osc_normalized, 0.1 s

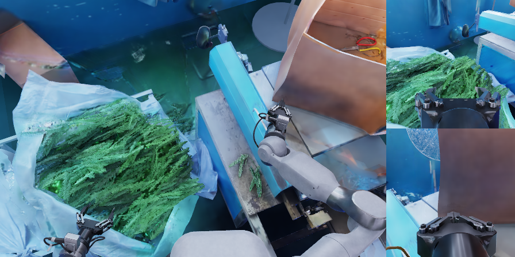R 703 -384 54, 87 -34 -35, -36 -93 0, 0. L 299 336 21, 79 -19 -58, -25 -97 -2, 88. Camera 52 6 1213, 42 -1 -91, -4 -100 0

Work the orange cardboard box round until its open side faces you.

[0.027, 0.009, 0.001, 0.001, -0.003, -0.015, 1.00, 0.000, 0.000, 0.000, 0.000, 0.000, 0.000, -1.00]
